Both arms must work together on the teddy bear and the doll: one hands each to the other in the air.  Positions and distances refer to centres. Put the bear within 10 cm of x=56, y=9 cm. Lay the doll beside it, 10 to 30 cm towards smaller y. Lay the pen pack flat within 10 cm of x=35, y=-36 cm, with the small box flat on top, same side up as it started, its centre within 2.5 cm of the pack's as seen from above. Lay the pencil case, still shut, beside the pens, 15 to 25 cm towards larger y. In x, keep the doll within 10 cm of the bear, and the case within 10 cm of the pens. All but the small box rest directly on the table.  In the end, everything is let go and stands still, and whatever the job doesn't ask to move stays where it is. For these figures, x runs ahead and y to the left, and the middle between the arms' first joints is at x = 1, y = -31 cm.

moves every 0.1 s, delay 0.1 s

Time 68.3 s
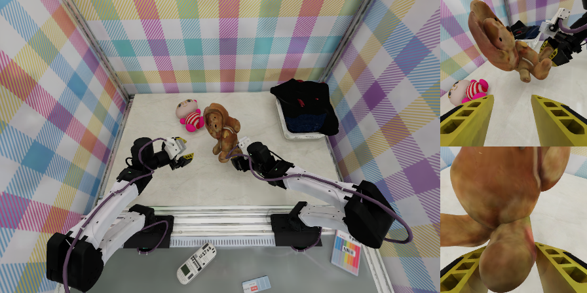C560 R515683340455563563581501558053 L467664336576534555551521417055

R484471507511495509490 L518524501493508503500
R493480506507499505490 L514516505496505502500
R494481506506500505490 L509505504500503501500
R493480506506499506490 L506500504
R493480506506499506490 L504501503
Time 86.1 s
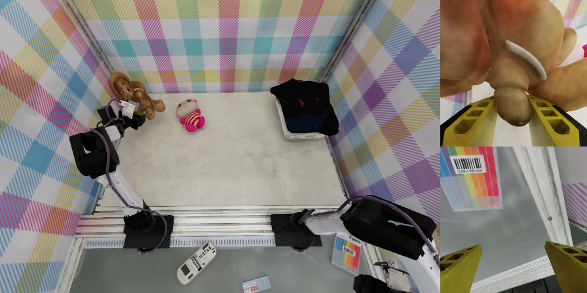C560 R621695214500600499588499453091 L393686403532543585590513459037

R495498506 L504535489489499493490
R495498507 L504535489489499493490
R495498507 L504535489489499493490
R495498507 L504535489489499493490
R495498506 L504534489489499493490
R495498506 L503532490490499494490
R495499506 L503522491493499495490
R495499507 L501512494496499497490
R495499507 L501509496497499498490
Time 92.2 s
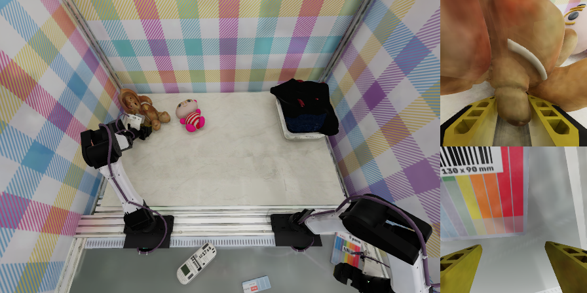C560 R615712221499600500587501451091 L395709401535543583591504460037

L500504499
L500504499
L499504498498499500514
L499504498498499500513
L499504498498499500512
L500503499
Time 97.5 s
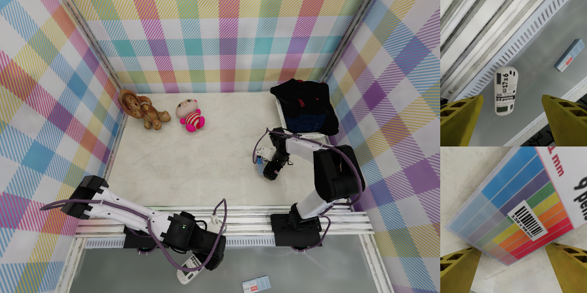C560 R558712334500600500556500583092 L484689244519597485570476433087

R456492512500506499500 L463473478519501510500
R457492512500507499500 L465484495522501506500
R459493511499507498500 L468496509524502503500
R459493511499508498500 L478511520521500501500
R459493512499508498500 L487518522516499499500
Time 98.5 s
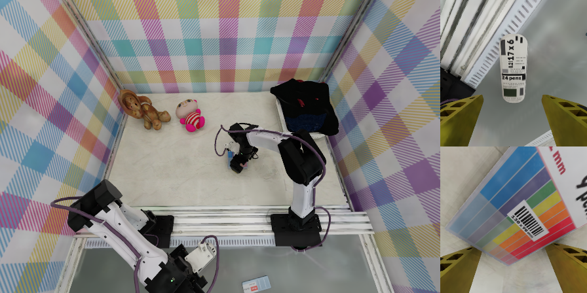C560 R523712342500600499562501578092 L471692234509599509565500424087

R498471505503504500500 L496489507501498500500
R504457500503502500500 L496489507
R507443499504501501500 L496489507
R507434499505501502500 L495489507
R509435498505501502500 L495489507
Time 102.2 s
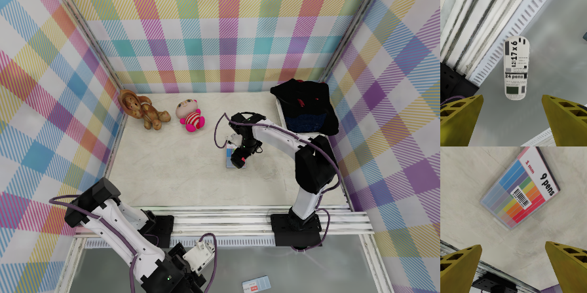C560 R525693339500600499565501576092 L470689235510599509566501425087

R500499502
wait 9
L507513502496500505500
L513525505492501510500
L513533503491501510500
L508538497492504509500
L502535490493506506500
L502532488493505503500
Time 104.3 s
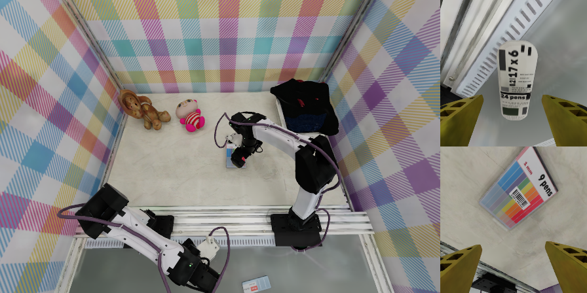C560 R525692340500600500565500576092 L474702238501600503567502426087

L500518494497502502500
L500517494497502502500
L499519495497502502500
L498520496497502502500
L498520496497502502500
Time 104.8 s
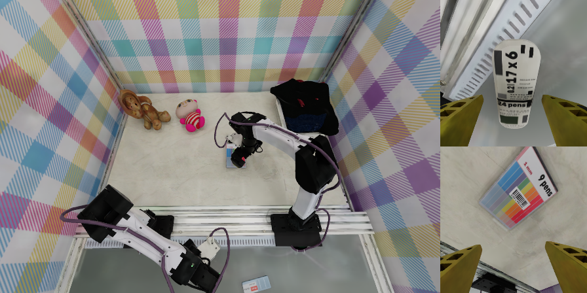C560 R525692340500600500565500576092 L474706238501600503567501426087

L499517495497502502500
L499514495497502503500
L499511496497502503500
L498510496497502503500
L498510496497502502500
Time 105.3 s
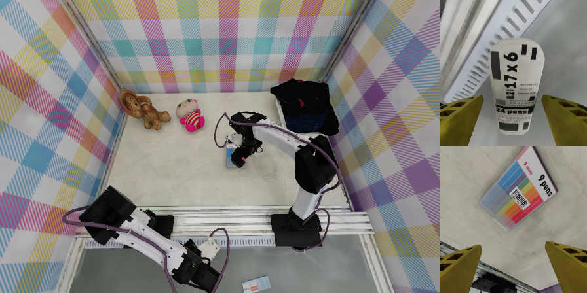C560 R525692340500600500565500576092 L474708238501600503567501426087

L497510496497502502500
L497510496497502503500
L497509496498502503500
L497509496498502503500
L497509496498502503500
L497509496498502503500
L497509496498502503500
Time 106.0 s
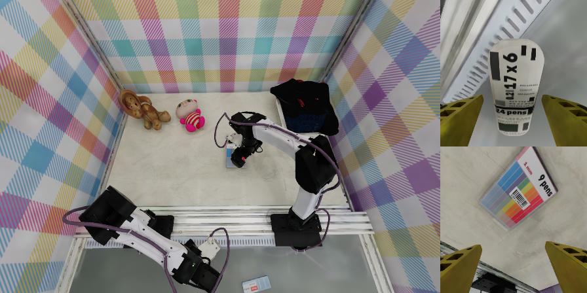C560 R525692340500600500565500576092 L474708238501600503567501426087

L498508496497502502500
L498505497
L499503499
hold
hold
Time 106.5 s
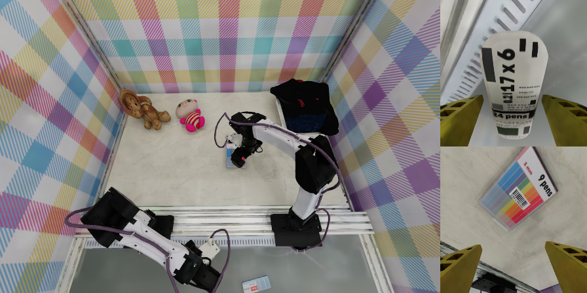C560 R525692340500600500565500576092 L474710237500600501566501425087

hold
hold
hold
hold
hold
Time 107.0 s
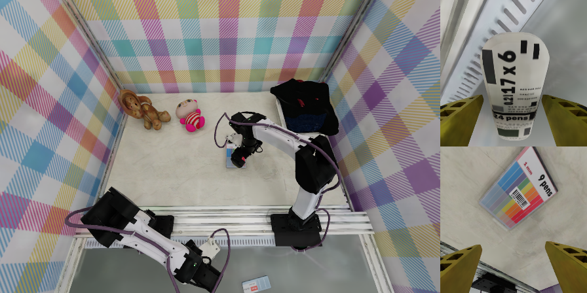C560 R525692340500600500565500576092 L474711237500600501566501425087

hold
L500500500500500500494
L500500500501500500494
L500500500501500500488
L500500500500500500488
L499500499500500500488
L499500499500500500488
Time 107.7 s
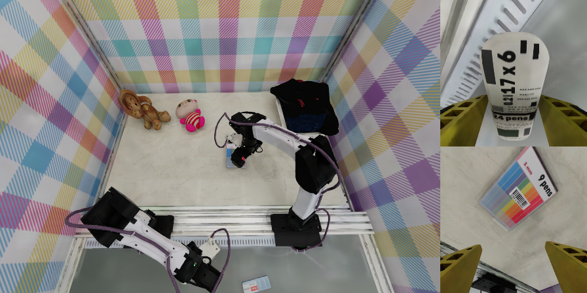C560 R525692340500600500565500576092 L474711237500600501566501425071

L500500499500500500488
L500499499500500500488
L499499500500500500488
L499499500500500500494
L499499500500500500494
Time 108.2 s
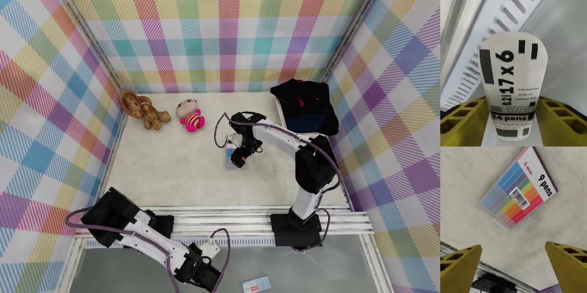C560 R525692340500600500565500576092 L474711237500600500566500425060

L499492500501500500494
L499485500501500500504
L499467500
L500450499
L503433501499498499500
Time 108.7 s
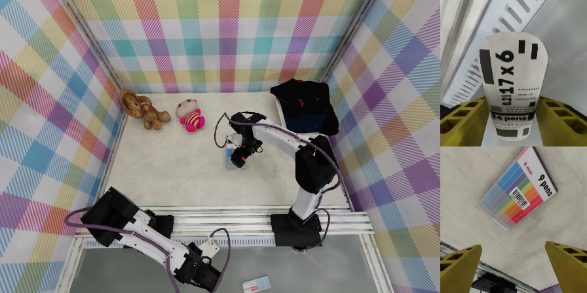C560 R525692340500600500565500576092 L473708237498600501566502425060

L501426507499496499500
L497443535501488502500
L495462560502481504500
L495481579503478505500
L496489582502481504500
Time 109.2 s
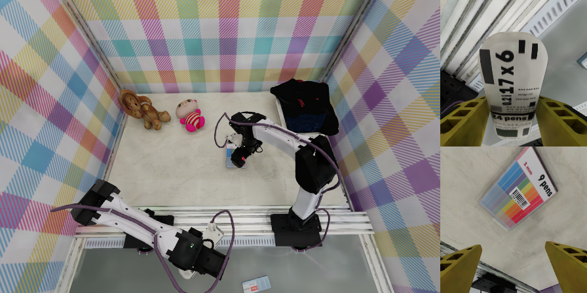C560 R525692340500600500565500576092 L479688247502600498577497436060

L494495581501485503500
L493498579501488502500
L493498577501491501500
L493498576500493501500
L494499576500494501500
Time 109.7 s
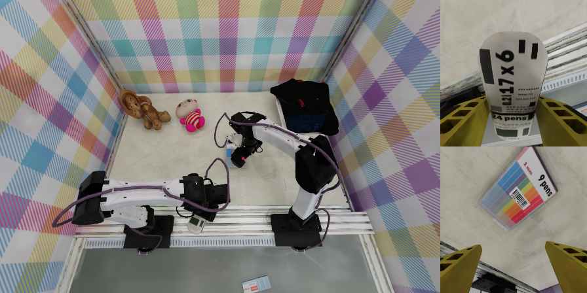C560 R525692340500600500565500576092 L478688283499600499593500463060

L498499577501494500500
L500497578501494498500
L499497580502494497500
L497498582503493497500
L495499581503493497500
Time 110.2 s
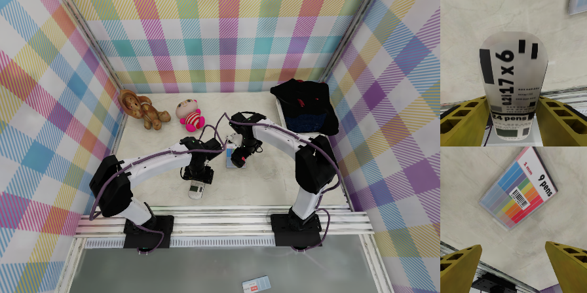C560 R525692340500600500565500576092 L473691315497600497598503482060

L493499576503493497500
L491499571503493497500
L491502558503494498500
L493505549503495499500
L496509534502497499500
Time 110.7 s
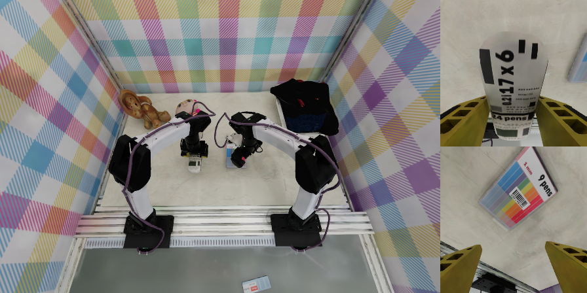C560 R525692340500600500565500576092 L467693343499600497600501497060

L499511527503498499500
R497499493499498499494 L501513521503499499500
R494498486500496499494 L503515518503500499500
R488496469500493500488 L504518515503500499500
R484494453501489500488 L503521511503500499500
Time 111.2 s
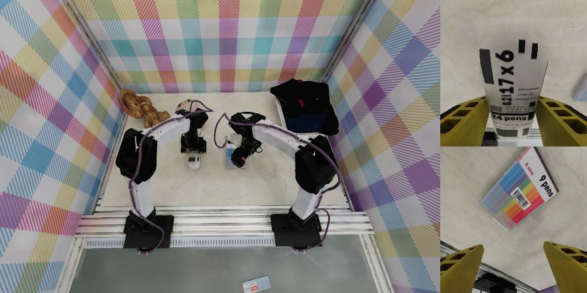C560 R523692339500600500564500577085 L465700351499600497600501500060

R482492433501486500488 L502524508
R482492423502486500491 L501526505
R486493418502486500495 L502524506
R491495416501488499500 L502521506
R496496416501489499500 L503514507
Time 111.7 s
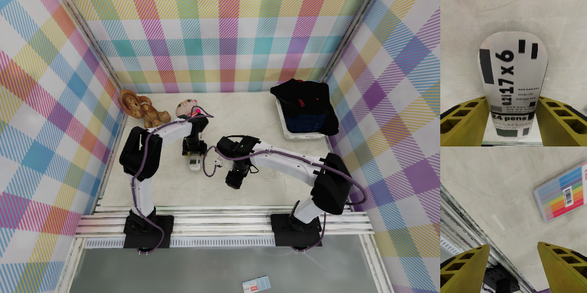C560 R513687311496600503542499591069 L465708351499600498600501500060

R501497416501490498500 L502508506
R509498415501491498500 L502504505
R514498417501492497500 L501503504
R520498419501492497500 L500502502
R522498421501493496500 L500502502
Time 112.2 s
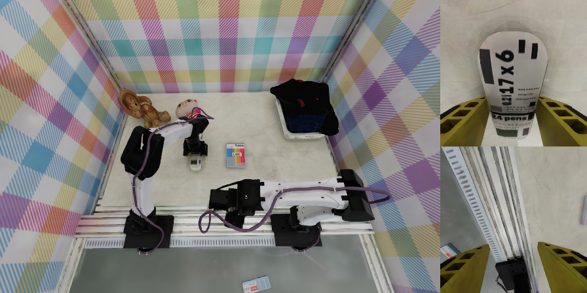C560 R508683274490599503517499599069 L466711352500600499600500500060

R526499423501493497500 L500502502
R527497426502493498500 L500502502
R527494428502492499500 L500502502
R525492428502491500500 L500502502
R526499435502490500500 L500502502
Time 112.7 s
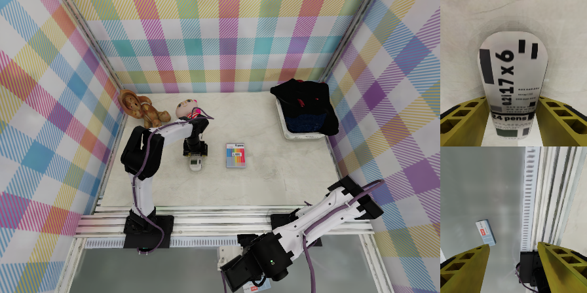C560 R516680238487599498493501600069 L466711352500600499600500500060

R527505442503490500500 L500502502
R521519462503494500500 L500501502
R511530474502497501500 L501501501
R502533489 L501501501
R500535497503502500500 L501501501
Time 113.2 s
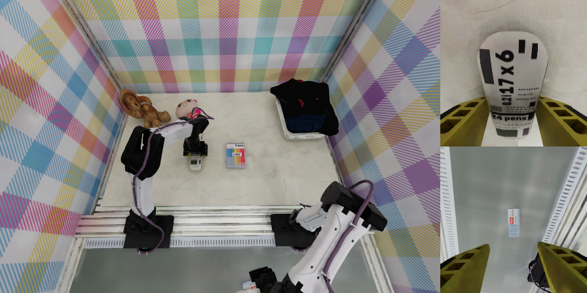C560 R526682217488599495477502597069 L466711352500600499600500500060

R499526500503502500500 L501501501
R499518500503502500500 L501501501
R501514502503502500500 L501501501
R502513504504501500500 L501501501
R503514504504501499500 L501501501
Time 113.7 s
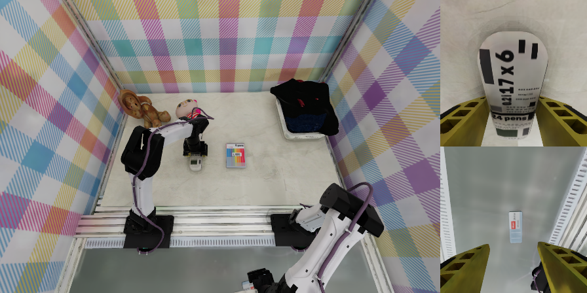C560 R525686216487599494478503597069 L466711352500600499600500500060

R503514505504501499500 L501501501
R504514505504501499500 L501501501
R504514505505501499500
R504513506505501498500
R504513505505501498500
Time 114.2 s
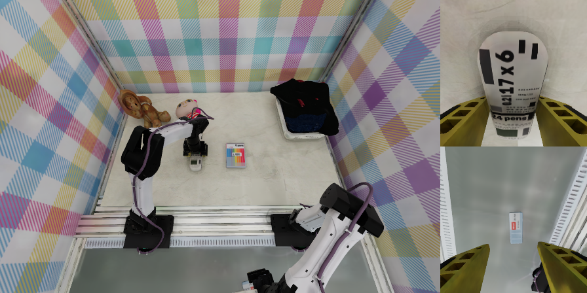C560 R524686216486599494478503597069 L466711352500600499600500500060

R504513505504501498500
R504513505504501499500
R504512505504501499500
R504513505504501499500
R504512505504501498500 L500501500500500500521
R504512506504501498500 L500501500500500500521
R504512506504501498500 L500499500500500500513
R504512506504501498500 L500497499
R504513506504501498500 L500497499
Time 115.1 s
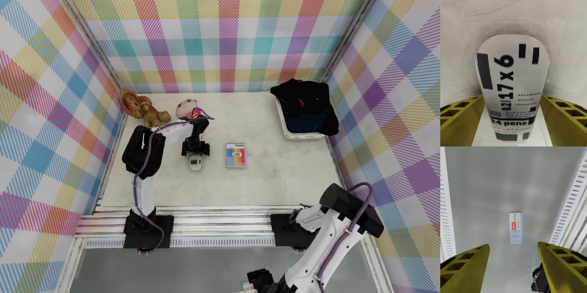C560 R524686215486599494478503597069 L466712353499600499600501500080

R504512505504501498500 L500497499
R505515505505501496500 L500491499
R507518505505501494500 L500485499
R510526506505501491500 L500470498
R512530507505501488500 L499455497
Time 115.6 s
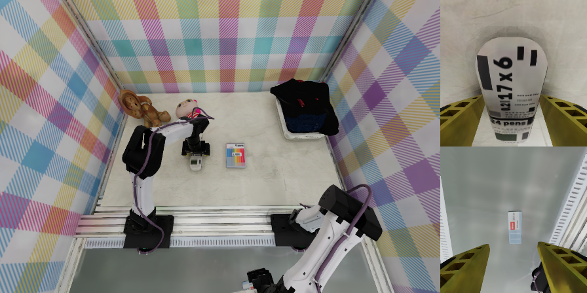C560 R525689216488599497478501598069 L466711354500600500600500500080

R513532506504500488500 L488441489
R512531504502500489500 L478430481
R509530503501500492500 L462431468498500501500
R507529501500500494500 L452436462497500501500
R506529501500500495500 L451450459496500501500
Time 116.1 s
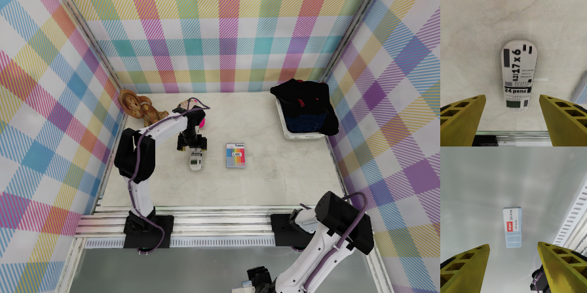C560 R527698218496600501478498598069 L462695353500600501600500501080

R505529501499500496500 L454465455493501503500
R505529501499500496500 L465476459493502503500
R504529501499500497500 L475479466495502502500
R504525500500500497500 L484482474497502501500
R504522500500499497500 L489484480
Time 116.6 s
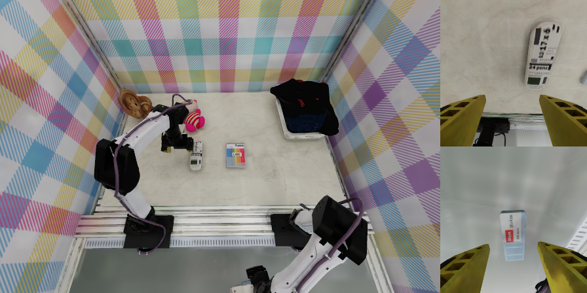C560 R527706218497600501479498598069 L449686345499600497600501502080

R504516501500499497500 L495486488500502500500
R506513502500500496500 L499486495503502499500
R507510503500500496500 L499486495503501499500
R507510504501500496500 L498486495
R508510505501500495500 L499486494
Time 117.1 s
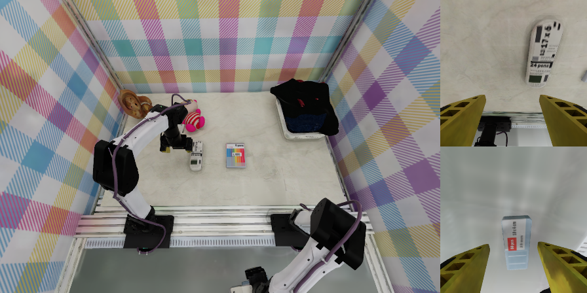C560 R527709216496600500478500598069 L449686345499600497600501501080

R508510505501500495500 L499486495
R508510505501500495500 L498486495
R508509506502500495500 L498486495
R509510506502500495500 L499486495
R509510506502500495500 L499486494
R509509506502500495500 L498486494
R509509506502500495500 L498486495
R509509506502500495500 L498486494
R509509506502500495500 L499486494
R509509506502500495500 L499486494
R508508505501500496500 L498486494
R505505504501500497500 L498486494
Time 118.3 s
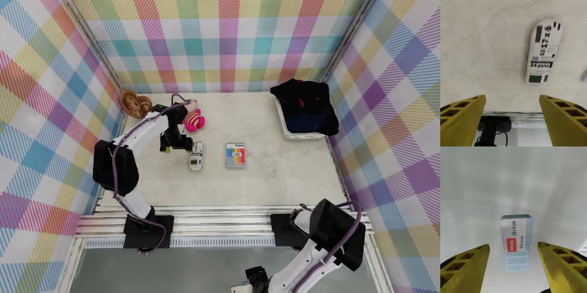C560 R528710217498600500478499598069 L449686345499600497600501501080

R502502502 L498486494
L498486495
L498486495
L499487495
L499487494
L499487494
L498487495
L498488495
R500500500500500500495 L499488495
R500500500500500500495 L499488494
R500500500500500500490 L499488494
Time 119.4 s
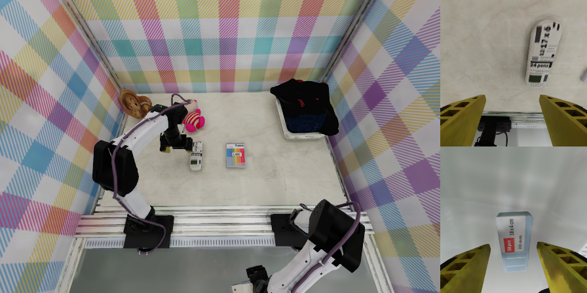C560 R529711218500600501478499598066 L449685345499600498600501501080

R500500500500500500490 L498488494
R500500500500500500490 L498488495
R500500500500500500490 L498488494
R500500500500500500490 L499488495
R500500500500500500490 L499488494
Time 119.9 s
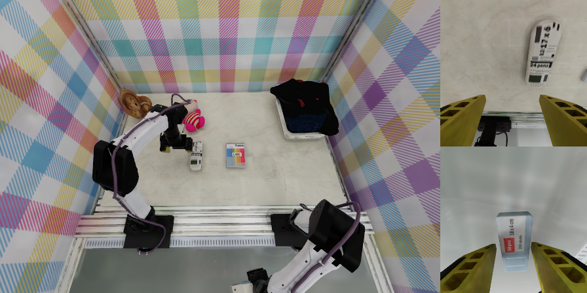C560 R529711218500600501478499598048 L449685345499600498600501501080

R500500500500500500490 L498488494
R500500500500500500490 L498488494
R500500500500500500490 L499488494
R500500500500500500490 L499488494
R500500500500500500495 L498488494
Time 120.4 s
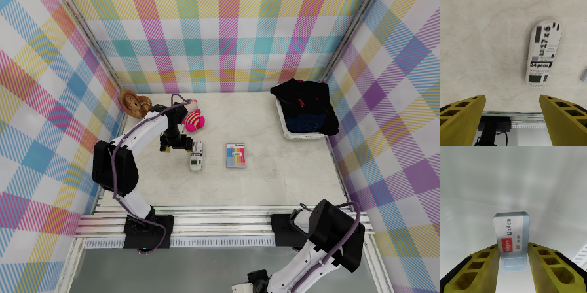C560 R529711218500600501478499598037 L449685345499600498600501501080

R500500500500500500495 L498488494
R500493500500500500495 L499488494
R500485500500500500505 L498488494
R500468500 L498488494
R500450500 L499488495
R494433501499502501500 L499488495
